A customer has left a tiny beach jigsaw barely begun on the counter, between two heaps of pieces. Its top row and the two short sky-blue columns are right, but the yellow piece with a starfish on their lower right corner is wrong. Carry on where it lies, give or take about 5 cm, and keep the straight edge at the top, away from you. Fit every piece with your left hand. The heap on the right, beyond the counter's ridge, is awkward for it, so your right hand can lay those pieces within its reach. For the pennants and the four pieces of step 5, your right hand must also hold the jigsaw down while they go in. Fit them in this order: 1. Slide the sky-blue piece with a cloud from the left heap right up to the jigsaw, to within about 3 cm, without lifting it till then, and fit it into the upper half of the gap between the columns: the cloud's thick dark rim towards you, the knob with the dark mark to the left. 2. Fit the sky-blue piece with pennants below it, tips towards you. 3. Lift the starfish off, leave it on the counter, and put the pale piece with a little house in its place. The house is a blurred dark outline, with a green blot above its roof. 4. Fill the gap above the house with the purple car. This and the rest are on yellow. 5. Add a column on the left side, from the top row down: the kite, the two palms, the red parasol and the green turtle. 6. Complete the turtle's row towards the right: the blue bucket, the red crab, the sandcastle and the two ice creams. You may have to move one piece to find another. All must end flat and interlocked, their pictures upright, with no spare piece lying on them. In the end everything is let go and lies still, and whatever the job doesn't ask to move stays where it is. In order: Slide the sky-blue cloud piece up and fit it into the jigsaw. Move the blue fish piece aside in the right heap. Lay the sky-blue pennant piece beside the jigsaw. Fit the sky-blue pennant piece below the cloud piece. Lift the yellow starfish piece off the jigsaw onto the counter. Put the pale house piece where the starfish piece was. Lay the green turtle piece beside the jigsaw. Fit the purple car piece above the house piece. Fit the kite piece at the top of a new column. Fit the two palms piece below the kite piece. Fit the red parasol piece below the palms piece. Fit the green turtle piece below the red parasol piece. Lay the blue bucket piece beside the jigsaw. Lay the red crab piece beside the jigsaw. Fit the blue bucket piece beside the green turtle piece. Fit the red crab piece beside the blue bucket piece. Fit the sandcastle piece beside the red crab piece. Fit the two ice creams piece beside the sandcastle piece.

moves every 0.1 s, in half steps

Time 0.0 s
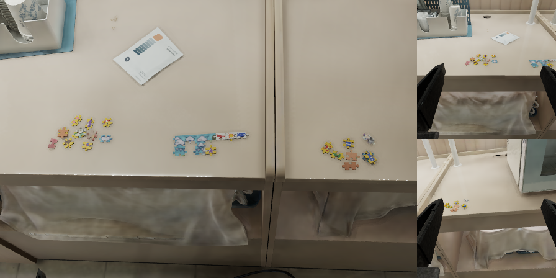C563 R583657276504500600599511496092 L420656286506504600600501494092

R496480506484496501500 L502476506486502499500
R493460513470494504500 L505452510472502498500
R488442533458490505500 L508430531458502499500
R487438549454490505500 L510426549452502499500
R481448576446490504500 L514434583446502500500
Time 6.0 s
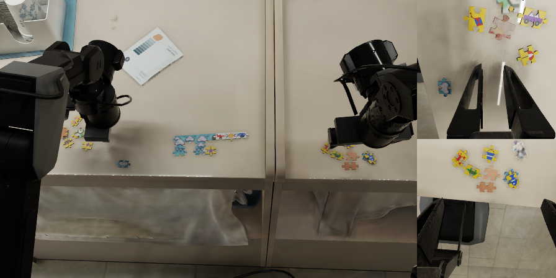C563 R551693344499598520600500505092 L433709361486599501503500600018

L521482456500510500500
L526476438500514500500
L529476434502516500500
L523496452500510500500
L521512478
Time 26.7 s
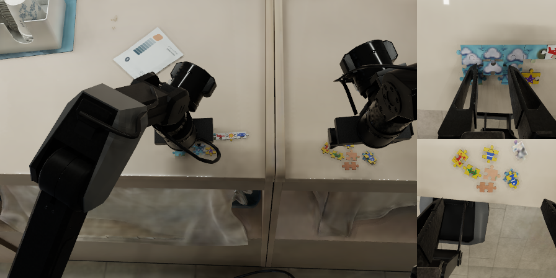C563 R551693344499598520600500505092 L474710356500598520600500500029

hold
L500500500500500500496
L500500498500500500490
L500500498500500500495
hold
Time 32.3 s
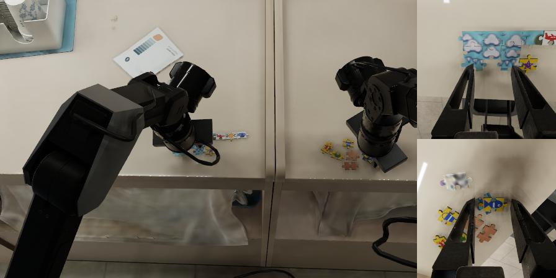C563 R559712345512599507547500412031 L474707353500598520600500500033

R502502500500500500491
R502502500500500500491
R502500500500500500495
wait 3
R502500500500500500506
R500486502
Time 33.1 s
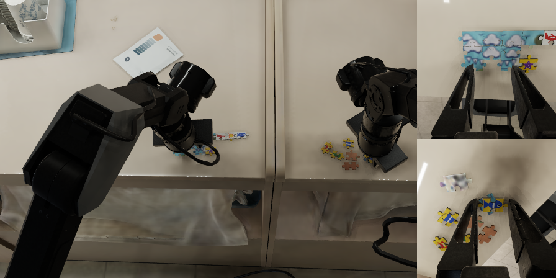C563 R559712345512599507547500412026 L474707353500598520600500500033

R498474504
R516470499
R534470496
R536492495
R526516498
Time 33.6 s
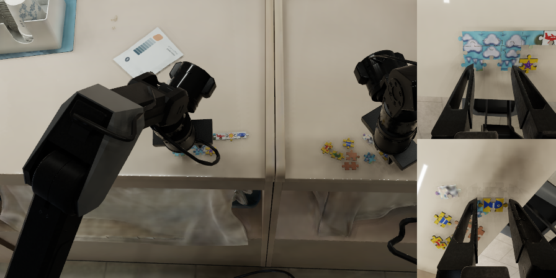C563 R565708344512599507547500412026 L474707353500598520600500500033

R514526499
R510524497
R504518500
R502514502
R498510502
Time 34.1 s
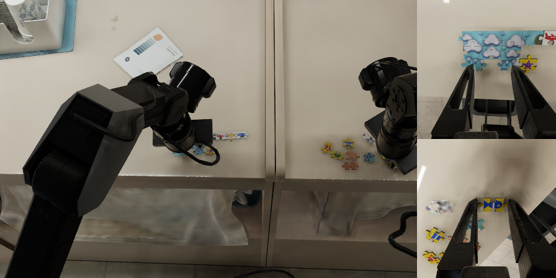C563 R567712344512599507547500412026 L474707353500598520600500500033

R498506500
R498504500500500500514
R498504500500500500505
R498504500
R498504500
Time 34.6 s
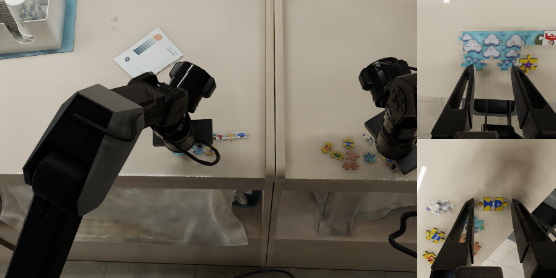C563 R567712344513599507547500412032 L474707353500598520600500500033

R498496502
R496488506
R496480506
R498472506
R498478504
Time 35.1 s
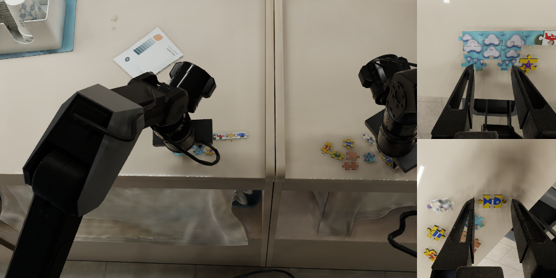C563 R567710344513599506547499412032 L474707353500598520600500500033

R498482506
R496488506
R496490506
R498490504
R498492504
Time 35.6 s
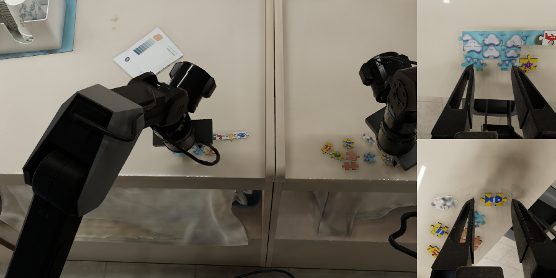C563 R567709345513599506547499412032 L474707353500598520600500500033

R498492502
R498496502
hold
hold
hold
R500492500496478502491
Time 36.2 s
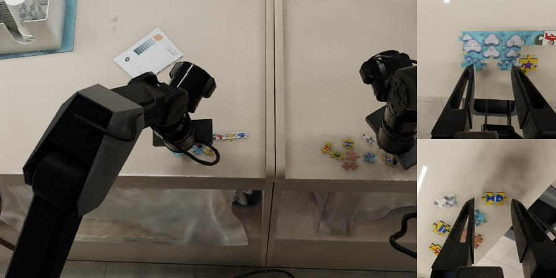C563 R567708345512599507550499414030 L474707353500598520600500500033

R498486502494458502491
R496484504496442504495
R498486504496430506500
R498494504496416506500
R498500502498406506500
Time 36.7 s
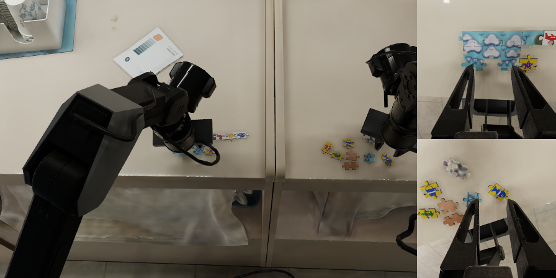C563 R565705346503600508593500464023 L474707353500598520600500500033

R496502500500404506500
R496502500502404506500
R496502502504404506500
R498502500508404505500
R498502500510414505500
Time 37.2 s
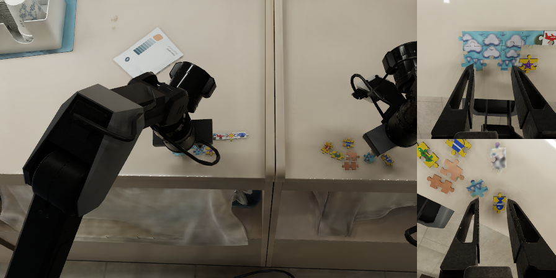C563 R563705347490599510585503553023 L474707353500598520600500500033

R498502498510424503500
R498502500508436503500
R498502498508446503500
R498512498504472502500
R494522494
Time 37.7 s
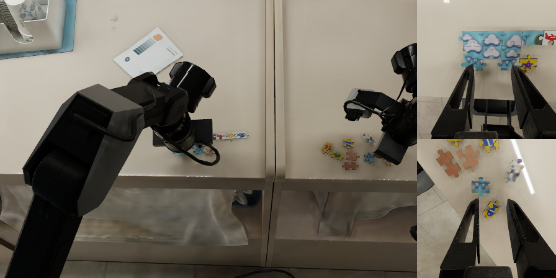C563 R562705347483598511552499585023 L474707353500598520600500500033

R489524493
R489526489
R491518491
R496510494
R500506496
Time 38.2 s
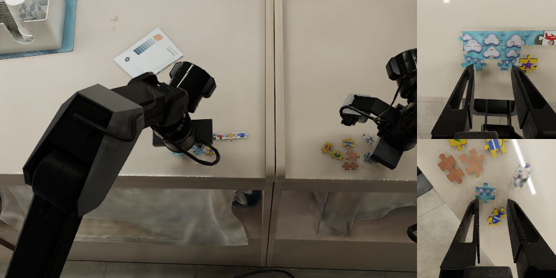C563 R561708346483598511553500585023 L474707353500598520600500500033

R500506496
R500506496
R500506496
R500504498
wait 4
R494504496
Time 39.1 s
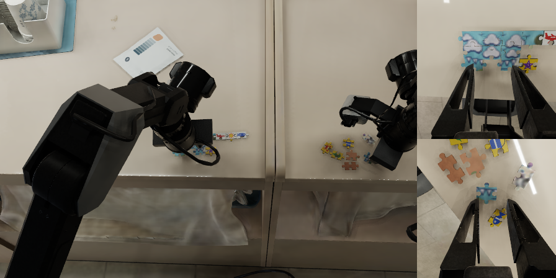C563 R561709346483598510553500585023 L474707353500598520600500500033

R489508493
R489510491
R494508494
R498506498
R500508500
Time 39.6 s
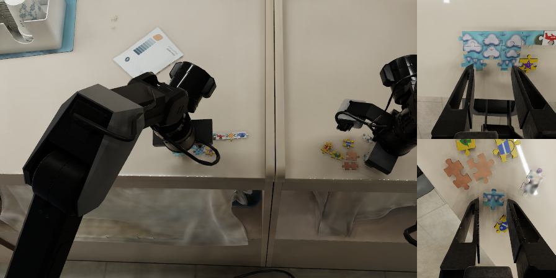C563 R559711345483598510553500585023 L474707353500598520600500500033

R500510500
R500512498
R500510498
R500508498500500500491
R500508498500500500491
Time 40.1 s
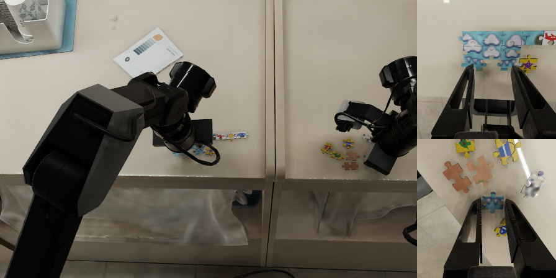C563 R559712345483598511553500585020 L474707353500598520600500500033

R502508498500500498494
R502508498
R502508498
R502508498
R502508498498500498506
R502508498
R502508498
R502508498
R502508498
R500504502 L470494502
R500504506 L442488506
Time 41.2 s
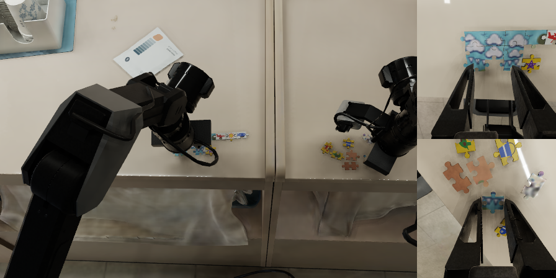C563 R559712345483598511553500585019 L474707353500598520600500499033

R501498508 L418484508
R499494510 L416480508
R499484508 L448488504
R500476506 L480494503
R480464505504512500500 L500496502
